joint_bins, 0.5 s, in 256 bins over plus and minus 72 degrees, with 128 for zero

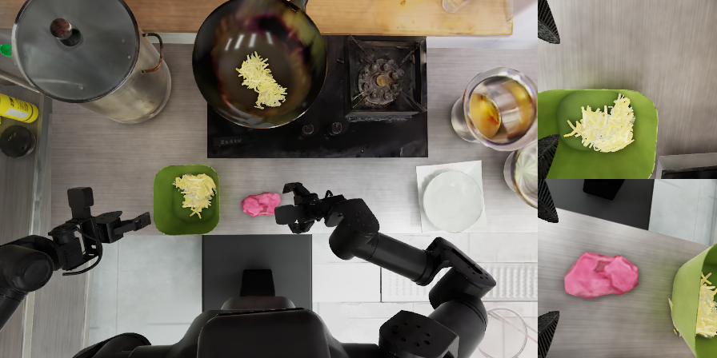R joints -14 -51 61 -130 14 49 53, 217 -86 109, -8 40 -91, 99 15 -2, 95. L joints 87 68 54 -126 98 39 11, 211 363 166, 25 -29 -93, 0 -96 29, 95. Camera 299 0 1095, 1 -4 -100, 0 -100 4

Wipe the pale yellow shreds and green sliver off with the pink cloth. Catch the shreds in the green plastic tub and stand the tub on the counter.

done
